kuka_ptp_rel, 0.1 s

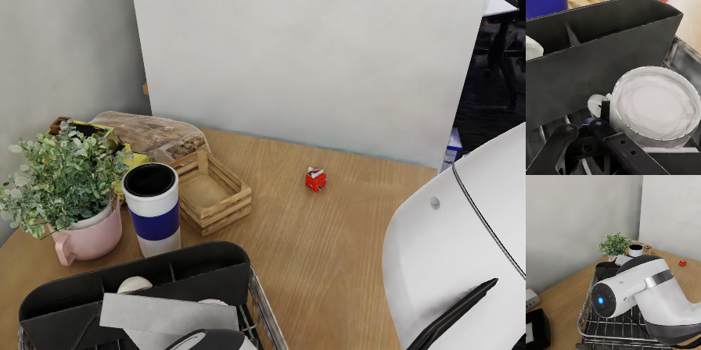R joints 33 52 -9 -82 -46 102 -49, 648 99 104, 8 -84 -54, -99 -10 1, 68. Camera 477 502 736, 19 -74 -64, -97 -25 0

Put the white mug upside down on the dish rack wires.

PTP_REL {A1 -0.04, A2 -0.28, A3 0.09, A4 -0.23, A5 0.10, A6 -0.12, A7 -0.34}
GRIP(33.5)
